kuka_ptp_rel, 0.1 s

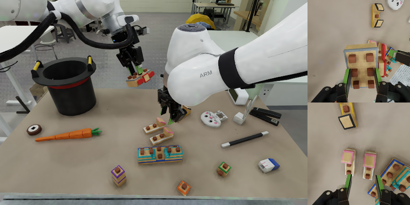R joints 60 -4 -19 -132 -3 138 104, 412 -53 114, 12 9 -99, -84 -52 -16, 46. L joints -18 22 -3 -80 -24 96 28, 567 70 221, -24 -37 -90, -61 -67 43, 46. Camera -64 7 562, 78 -1 -62, -1 -100 1

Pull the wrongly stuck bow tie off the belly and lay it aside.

R: PTP_REL {A1 -0.59, A2 -3.02, A3 1.00, A4 -1.24, A5 -3.14, A6 1.75, A7 1.17}
R: GRIP(45.5)
L: PTP_REL {A1 1.01, A2 -1.08, A3 -0.71, A4 -0.53, A5 -2.80, A6 -1.32, A7 1.88}
L: GRIP(5.3)
